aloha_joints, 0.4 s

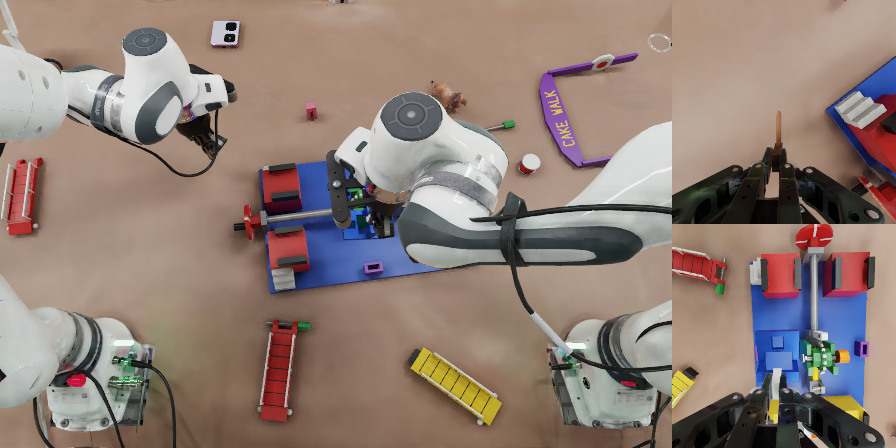R joints 29 -4 34 -131 0 132 -33, 228 -52 220, 3 5 -100, 99 14 4, 10. L joints -46 7 18 -141 -6 150 8, 436 314 100, 0 -2 -100, -51 -86 2, 9. Camera -94 15 1027, 35 1 -94, 1 -100 -1
[-0.800, 0.120, 0.319, -2.460, -0.112, 2.618, 0.141, 0.11, 0.513, -0.062, 0.599, -2.289, 0.008, 2.309, -0.577, 0.12]

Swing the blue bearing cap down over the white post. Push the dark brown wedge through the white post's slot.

[-0.789, 0.093, 0.313, -2.433, -0.058, 2.550, 0.298, 0.01, 0.457, 0.008, 0.532, -2.245, 0.139, 2.410, -0.804, 0.00]
